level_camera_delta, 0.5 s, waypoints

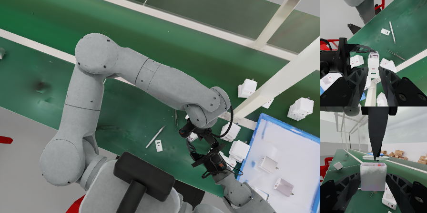R 137 843 137, -54 7 84, 84 0 54, 55. L 136 789 149, 4 100 -8, -53 9 85, 23. Camera 1014, 0 95 30, 100 0 0

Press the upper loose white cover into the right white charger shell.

R500500500500500500460 L496512498500498500493
